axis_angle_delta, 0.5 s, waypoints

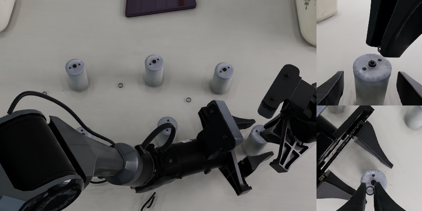R 265 -215 96, 23 36 -90, 83 -55 -1, 12. L 273 -204 41, 33 -90 -28, -94 -35 1, 63. Camera -2 -6 701, 46 -3 -89, -1 -100 3

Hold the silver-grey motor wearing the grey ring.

right position: 0.7 0.2 -0.8; rotation: -0.18 -0.84 -0.52 1.5; gripper: 1.1
left position: 0.1 -0.2 -0.3; rotation: -0.31 -0.75 0.59 0.6; gripper: 2.6
